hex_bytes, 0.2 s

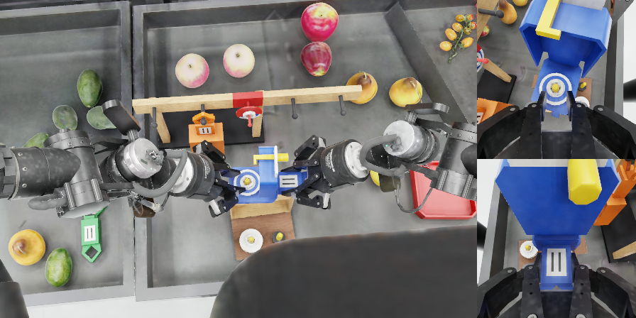R 96 844 245, -62 79 -1, -1 0 100, 39. L -5 813 236, 55 82 15, 28 -1 -96, 31. Camera 1053, 0 94 33, 100 0 0

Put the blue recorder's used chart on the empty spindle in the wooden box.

800800800800800800FFF7FE7F78007FB8188023DA
